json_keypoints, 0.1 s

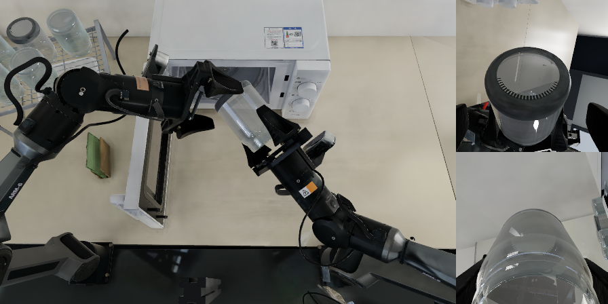R 212 -85 361, 75 62 23, -5 39 -92, 74. L 231 -25 393, 17 -84 -51, 16 -49 86, 99. Camera -47 -48 866, 38 2 -93, 1 -100 -2
{"right": {"points": [122.3, -159.6, 333.8, 214.6, -103.4, 403.9, 210.3, -66.9, 317.8]}, "left": {"points": [210.1, 75.8, 454.2, 240.4, -54.3, 444.1, 221.6, 3.7, 341.9]}}

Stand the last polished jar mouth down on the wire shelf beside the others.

{"right": {"points": [122.1, -159.5, 333.5, 213.4, -95.4, 384.9, 211.1, -74.9, 336.6]}, "left": {"points": [211.9, 60.4, 446.4, 242.5, -69.7, 437.5, 224.0, -12.6, 334.7]}}
